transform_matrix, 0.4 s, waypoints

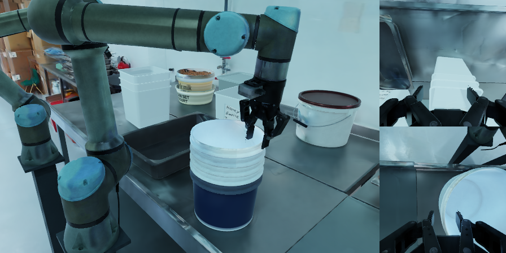R 387 -563 303, 0 10 -99, 0 99 10, 48. L 385 369 418, 48 2 -88, -2 100 1, 88. Camera -170 -956 611, 59 71 -38, 77 -64 0
right matrix: -1.000 0.003 0.002 0.387 0.003 0.995 0.100 -0.563 -0.002 0.100 -0.995 0.303; gripper: 0.048
left matrix: -0.879 -0.019 0.477 0.385 -0.011 1.000 0.021 0.369 -0.477 0.013 -0.879 0.418; gripper: 0.088

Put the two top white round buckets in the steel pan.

right matrix: -1.000 0.004 0.001 0.387 0.004 0.995 0.101 -0.562 -0.001 0.101 -0.995 0.254; gripper: 0.045
left matrix: -0.872 -0.036 0.488 0.484 -0.046 0.999 -0.010 0.305 -0.487 -0.031 -0.873 0.388; gripper: 0.079
